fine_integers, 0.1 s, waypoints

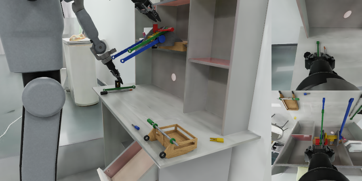R 502 -19 453, 75 -1 -67, 1 100 -1, 37. L 497 465 49, 50 -9 -86, -7 -100 7, 22. Camera 25 -881 410, 38 88 -28, 92 -40 0
50222,-1925,45333,57,23007,-121,3683,49654,46506,4934,29496,-695,7948,2159

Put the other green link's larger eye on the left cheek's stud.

50256,-1903,45364,100,23078,-78,3653,49884,46704,4606,29488,-680,7961,2090
